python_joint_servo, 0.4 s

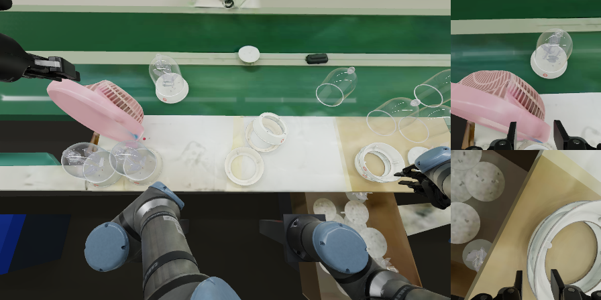R joints -142 -91 -133 -43 106 190, 205 -659 73, 25 13 -96, 84 46 28, 32. L joints -45 -53 -111 -86 69 42, 376 361 413, 48 -2 -88, -2 -100 1, 40. Camera 77 2 758, 33 -1 -94, 0 -100 1
right.servo_j([-2.472, -1.589, -2.313, -0.754, 1.854, 3.312])
right.gripper.move(0.032)
left.servo_j([-0.778, -0.931, -1.943, -1.492, 1.212, 0.741])
left.gripper.move(0.040)

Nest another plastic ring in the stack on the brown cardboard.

right.servo_j([-2.494, -1.533, -2.270, -0.857, 1.856, 3.288])
right.gripper.move(0.031)
